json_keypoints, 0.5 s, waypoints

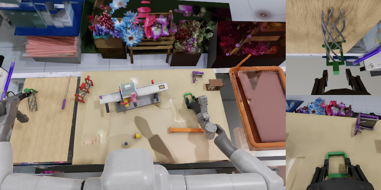R 485 -346 33, 91 19 -38, 21 -98 2, 36. L 522 641 111, 65 16 -74, -23 97 0, 41. Camera 41 -40 1125, 40 -1 -92, -3 -100 -1
{"right": {"points": [376.1, -368.5, 78.7, 478.8, -318.5, 32.5, 490.6, -373.1, 33.4]}, "left": {"points": [443.1, 621.6, 200.2, 514.6, 670.5, 111.6, 528.8, 610.8, 111.3]}}

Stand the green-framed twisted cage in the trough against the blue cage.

{"right": {"points": [376.0, -368.5, 78.7, 478.7, -318.4, 32.5, 490.5, -373.0, 33.4]}, "left": {"points": [457.5, 624.2, 183.6, 528.6, 673.1, 94.8, 542.7, 613.2, 94.5]}}
